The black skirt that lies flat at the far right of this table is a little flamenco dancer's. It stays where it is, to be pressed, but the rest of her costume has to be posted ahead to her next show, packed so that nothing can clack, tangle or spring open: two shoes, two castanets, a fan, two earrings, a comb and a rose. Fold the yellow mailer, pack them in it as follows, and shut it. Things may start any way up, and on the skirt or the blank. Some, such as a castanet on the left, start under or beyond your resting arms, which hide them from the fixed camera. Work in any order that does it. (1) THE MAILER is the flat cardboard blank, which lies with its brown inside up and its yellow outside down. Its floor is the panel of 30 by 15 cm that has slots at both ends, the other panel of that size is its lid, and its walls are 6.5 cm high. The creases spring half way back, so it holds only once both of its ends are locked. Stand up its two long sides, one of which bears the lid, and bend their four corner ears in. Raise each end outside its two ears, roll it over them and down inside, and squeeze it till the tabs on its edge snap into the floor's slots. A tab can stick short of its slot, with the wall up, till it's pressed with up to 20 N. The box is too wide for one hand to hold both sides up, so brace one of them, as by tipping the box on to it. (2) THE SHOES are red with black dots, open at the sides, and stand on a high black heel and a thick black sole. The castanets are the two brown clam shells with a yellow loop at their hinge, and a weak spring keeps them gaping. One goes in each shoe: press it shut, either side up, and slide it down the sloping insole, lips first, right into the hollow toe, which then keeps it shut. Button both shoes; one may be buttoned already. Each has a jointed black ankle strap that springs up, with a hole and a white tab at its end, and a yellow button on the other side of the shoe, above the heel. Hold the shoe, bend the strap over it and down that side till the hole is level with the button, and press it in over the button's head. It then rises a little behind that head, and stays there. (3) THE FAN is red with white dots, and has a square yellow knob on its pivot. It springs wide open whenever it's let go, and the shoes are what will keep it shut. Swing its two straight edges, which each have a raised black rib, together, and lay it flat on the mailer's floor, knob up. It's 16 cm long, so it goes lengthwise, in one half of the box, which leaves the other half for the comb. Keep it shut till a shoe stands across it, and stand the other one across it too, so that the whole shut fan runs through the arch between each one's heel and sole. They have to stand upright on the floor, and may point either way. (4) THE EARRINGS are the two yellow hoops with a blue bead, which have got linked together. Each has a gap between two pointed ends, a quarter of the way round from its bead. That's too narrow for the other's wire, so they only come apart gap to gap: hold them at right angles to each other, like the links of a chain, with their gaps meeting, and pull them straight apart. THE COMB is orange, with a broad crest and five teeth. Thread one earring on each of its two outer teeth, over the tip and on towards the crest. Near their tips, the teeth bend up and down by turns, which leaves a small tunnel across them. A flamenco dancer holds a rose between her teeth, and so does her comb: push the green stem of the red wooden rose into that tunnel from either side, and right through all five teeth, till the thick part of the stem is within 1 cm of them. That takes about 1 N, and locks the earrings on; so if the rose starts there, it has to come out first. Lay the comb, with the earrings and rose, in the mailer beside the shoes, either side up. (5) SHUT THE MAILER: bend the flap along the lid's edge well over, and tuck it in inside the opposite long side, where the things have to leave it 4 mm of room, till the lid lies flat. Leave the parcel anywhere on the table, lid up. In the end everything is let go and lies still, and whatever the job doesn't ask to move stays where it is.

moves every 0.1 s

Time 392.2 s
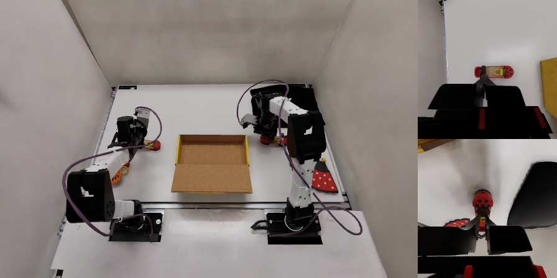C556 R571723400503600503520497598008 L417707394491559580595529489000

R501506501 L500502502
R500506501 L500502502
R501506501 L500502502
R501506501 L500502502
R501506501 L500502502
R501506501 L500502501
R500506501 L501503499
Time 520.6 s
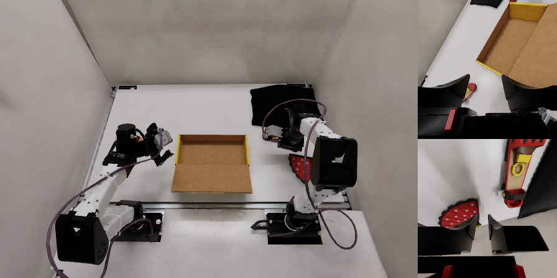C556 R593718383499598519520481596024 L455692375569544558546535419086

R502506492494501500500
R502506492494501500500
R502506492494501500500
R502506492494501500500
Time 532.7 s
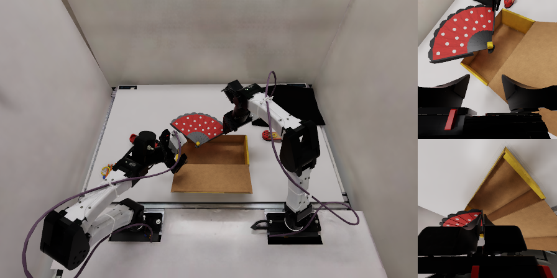C556 R516697390489598519551522417003 L468694367565548559557521420086

R496500496 L501493505503498498500
R496500497 L501493505502498498500
R497500497 L501493505502498497500
R498500498 L501493505502499497500
R498500498 L501494505502499498500
R498500498 L501494504502499498500
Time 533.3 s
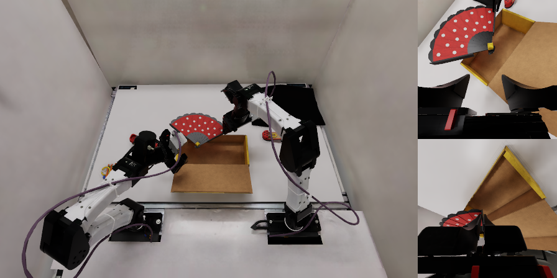C556 R515697390489598519551522417003 L468694367565548559557521421086

R498500498 L502494504503499498500
R498500498 L501493504503499498500
R498500498 L500493504503499498500
R498499499 L500493504503499498500
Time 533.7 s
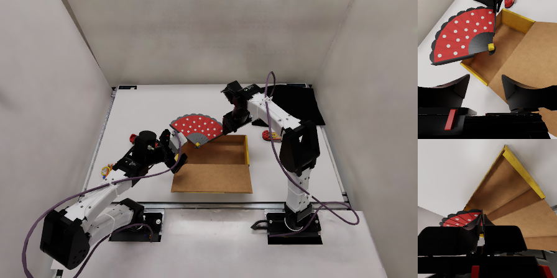C556 R515697389489598518551521417003 L468694367565548559557521421086

R498498500 L501493504503499497500
R498498501 L501493504503499497500
R499497501 L501493504503499497500
R499498501 L501494504503499498500
R499498501 L501494503502499498500
R499498501 L501494503502499498500
R499497501 L500494504502499498500
R499497501 L500494504502499498500
R499498501 L500494504502499498500
R499497501 L501494503502499498500
R499497501 L501494503502499498500
R499497501 L501494503502499498500
R499497501 L501494503502499498500
R499497501 L501494503502499498500
R499497501 L501494503502499498500
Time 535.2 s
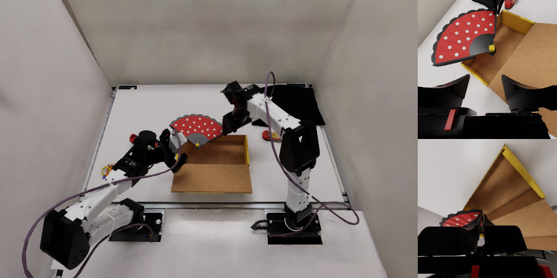C556 R515697389489598518552521417003 L468694368565547559557521421086

R499498501 L501495503
R499498501 L500497502
R499498501 L500498501
R499498501
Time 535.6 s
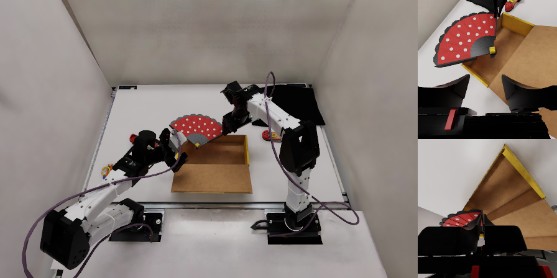C556 R515697389489598518552521417003 L468693368565546560558521421086

R499498501
R499498501
R500498501
R500498501
R500498501 L507500507
R500498501 L515500513500500499500
R500498501 L523501519
R500498500 L526500522500501499500
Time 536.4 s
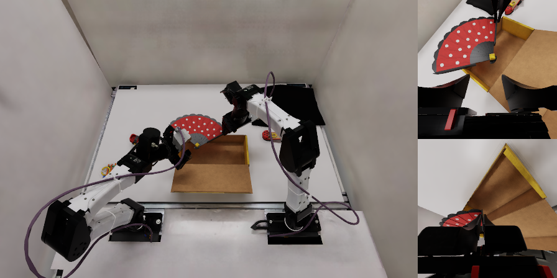C556 R515697389488598518552521417003 L472693371566545560558521421086

R500498501 L525500522
L524496522
L522495520502500498500
L521496518
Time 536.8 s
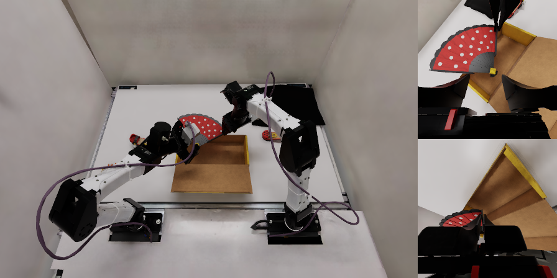C556 R515697389488598518552521417003 L479694377566546559557520420086

R500498500 L519497516
L519497516
L519498515
L518499515
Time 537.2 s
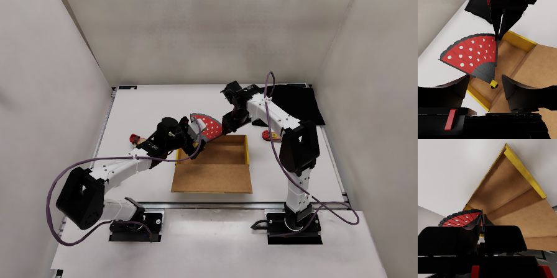C556 R515697389488598518552522417003 L486693382567545559557520420086

L518499515
L517500514
L513500511
L509502504
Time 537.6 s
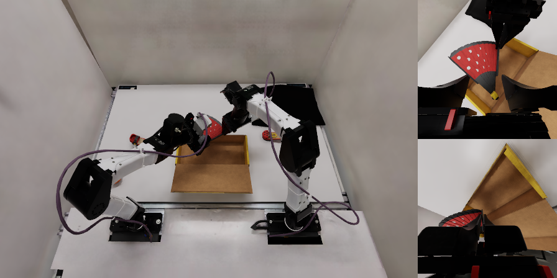C556 R515697389488598518552522417003 L490693386567545559557520421086

L507503498
L507503495
L507504493
L506506493500500500489
